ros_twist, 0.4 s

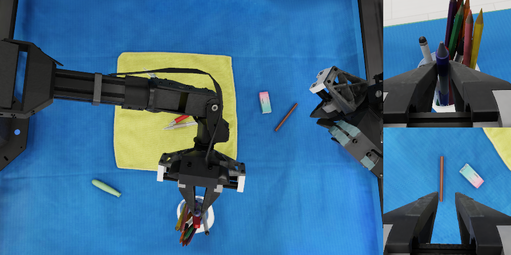R 0 -249 167, 0 38 -93, 59 75 31, 15. L -170 -18 142, -83 7 -55, 13 99 -6, 8. Camera -162 4 791, 22 -1 -98, 1 -100 2

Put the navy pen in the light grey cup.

right_twist: {linear: {x: 0.000, y: 0.000, z: 0.000}, angular: {x: 0.00, y: 0.00, z: 0.00}}
right_gripper: {position: 0.016}
left_twist: {linear: {x: 0.000, y: 0.000, z: 0.000}, angular: {x: 0.00, y: 0.00, z: 0.00}}
left_gripper: {position: 0.000}
